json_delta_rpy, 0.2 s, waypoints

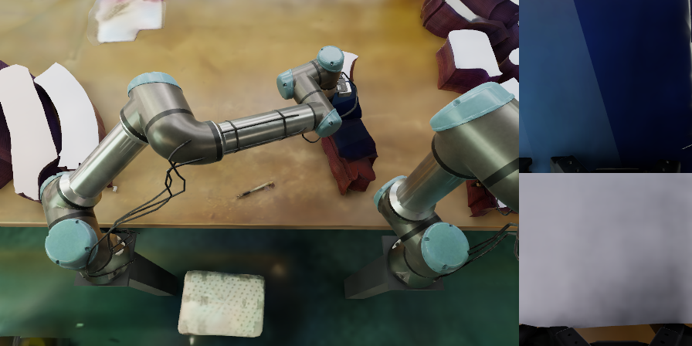R 286 -699 49, 0 0 -100, -100 7 0, 87. L 496 -202 44, 0 0 -100, -99 -14 0, 88. Camera -194 -20 1095, 41 2 -91, 1 -100 -1

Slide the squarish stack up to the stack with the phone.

{"right": {"position": {"x": -4.9, "y": -16.0, "z": 0.0}, "grip": 0.99}, "left": {"position": {"x": -3.0, "y": -19.1, "z": -2.0}, "rotation": {"roll": 0.0, "pitch": 0.0, "yaw": -0.9}}}
